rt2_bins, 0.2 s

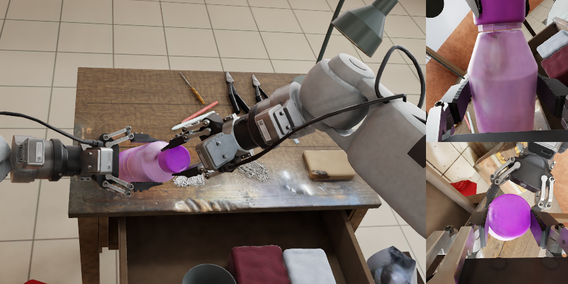R 554 85 223, 7 71 -70, 42 62 67, 44. L 597 113 166, 48 -85 -24, -74 -24 -63, 69. Camera -3 1 817, 72 3 -69, 18 -97 15

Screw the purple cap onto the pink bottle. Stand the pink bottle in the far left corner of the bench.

0 129 129 128 140 140 109 255 128 128 128 113 116 149 182
